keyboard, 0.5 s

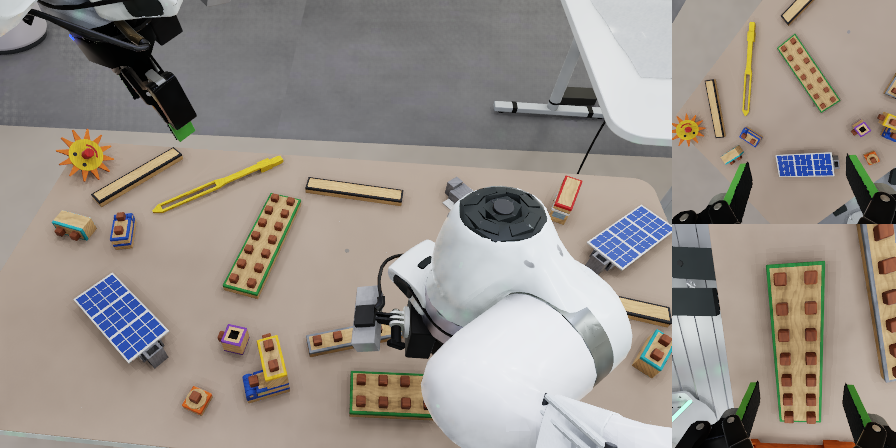R 136 653 275, 0 100 1, 7 -1 100, 80. L -206 381 484, 6 97 24, 69 13 -71, 88. Camera 738, 0 77 64, 100 0 0

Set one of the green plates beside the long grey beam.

R> a3 f16 s3 q1
